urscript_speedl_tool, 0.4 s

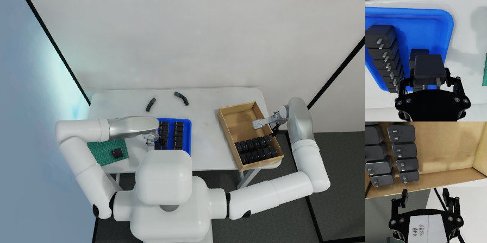R 480 1050 616, -2 98 21, -23 -21 95, 68. L -143 1091 533, 0 99 16, -100 0 2, 56. Camera 1218, 0 85 53, 100 0 0

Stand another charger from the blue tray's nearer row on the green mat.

speedl(in_tool([0.000, 0.000, 0.000, 0.00, 0.00, 0.00]), a=5) # right
rq_move(1) # right
speedl(in_tool([-0.015, 0.136, -0.010, -0.02, 0.01, -0.17]), a=5) # left
rq_move(101) # left
